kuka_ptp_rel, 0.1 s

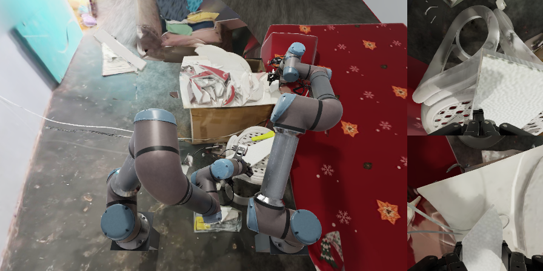R joints 75 -35 54 -116 -83 -4, 866 -400 28, 15 8 -99, 16 98 10, 55. L joints 10 -62 130 -195 -72 -22, 314 -188 29, 40 -51 -76, 78 63 -1, 1. Camera -142 38 1072, 51 0 -86, 2 -100 1

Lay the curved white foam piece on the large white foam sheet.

R: PTP_REL {A1 0.00, A2 0.06, A3 0.02, A4 -0.09, A5 0.00, A6 0.00}
R: GRIP(13.6)
L: GRIP(0.4)
